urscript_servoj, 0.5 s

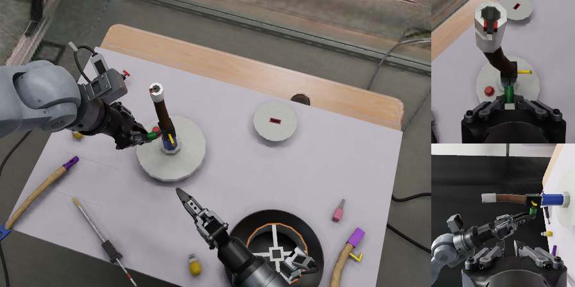R joints -39 54 -50 104 122 11 -19, 357 163 199, 51 86 -1, 0 -2 -100, 16. L joints -55 -31 126 -100 -81 20 12, 469 284 127, 27 -31 -91, -75 -67 0, 16. Camera 156 30 983, 37 12 -92, 32 -95 0
servoj([-0.6764, 0.9465, -0.8755, 1.8135, 2.1238, 0.1983, -0.3376]) # right
rq_move(208) # right
servoj([-0.9645, -0.5401, 2.1949, -1.7517, -1.4109, 0.3491, 0.2037]) # left
rq_move(210) # left

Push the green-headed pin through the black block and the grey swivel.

servoj([-0.6720, 0.9443, -0.8740, 1.8098, 2.1237, 0.1928, -0.3398]) # right
servoj([-0.9459, -0.5650, 2.1688, -1.7492, -1.4418, 0.3540, 0.1750]) # left
rq_move(255) # left
